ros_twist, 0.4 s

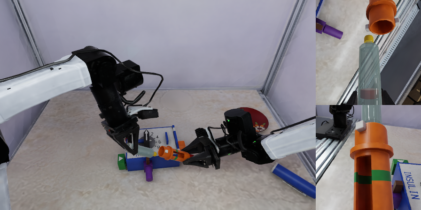R 209 -71 143, -16 96 -21, 98 18 8, 32. L 177 82 226, -35 -34 -87, -69 -54 48, 26. Camera -169 10 665, 77 0 -64, 0 -100 0

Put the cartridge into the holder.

right_twist: {linear: {x: -0.002, y: -0.001, z: 0.004}, angular: {x: 0.01, y: -0.01, z: 0.01}}
right_gripper: {position: 0.000}
left_twist: {linear: {x: 0.003, y: 0.001, z: -0.001}, angular: {x: -0.01, y: 0.00, z: 0.00}}
left_gripper: {position: 0.021}
